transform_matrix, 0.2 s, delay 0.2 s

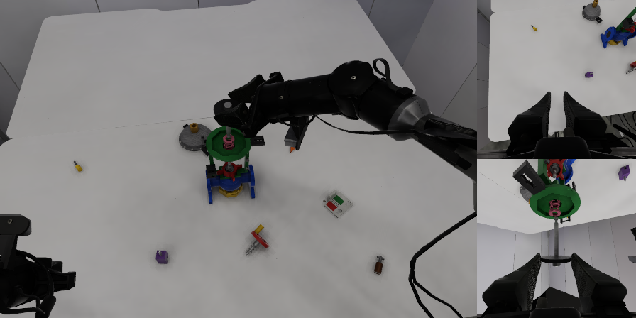R 443 13 267, 42 77 -49, -87 49 1, 51. L 219 318 174, 50 -5 -87, -10 -100 0, 20. Camera 14 44 688, 60 -6 -80, -10 -99 0
right matrix: -0.249 -0.874 0.418 0.443 -0.421 0.486 0.765 0.013 -0.872 0.014 -0.489 0.267; gripper: 0.051
left matrix: 0.862 -0.097 0.498 0.219 -0.085 -0.995 -0.047 0.318 0.500 -0.002 -0.866 0.174; gripper: 0.020

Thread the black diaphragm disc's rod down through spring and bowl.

right matrix: -0.244 -0.866 0.436 0.442 -0.415 0.500 0.760 0.014 -0.876 0.005 -0.482 0.263; gripper: 0.011
left matrix: 0.862 -0.096 0.498 0.219 -0.084 -0.995 -0.046 0.318 0.500 -0.002 -0.866 0.174
